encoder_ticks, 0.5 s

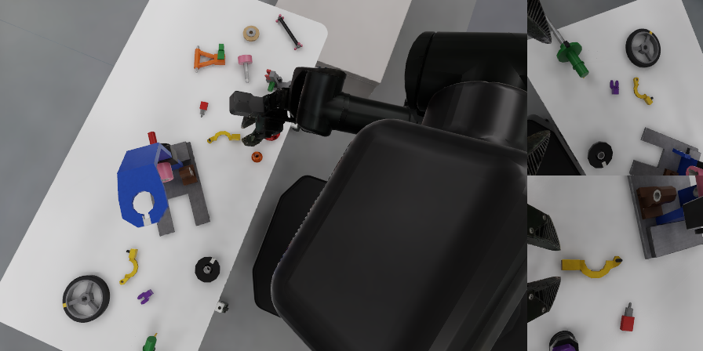R joints 22 -14 3 -123 13 61 28, 320 -230 52, 46 20 -87, 40 -92 0, 33. L joints 54 40 47 -152 27 70 -35, 244 376 246, 41 -20 -89, -48 -88 -3, 96. Camera 161 16 958, 7 -16 -98, -93 -38 0
2301,1892,2084,653,2194,2742,2365,33,2662,2501,2584,322,2360,2842,1648,96

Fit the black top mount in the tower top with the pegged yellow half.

2301,1892,2084,652,2194,2742,2365,33,2583,2471,2363,447,2359,2647,1858,96
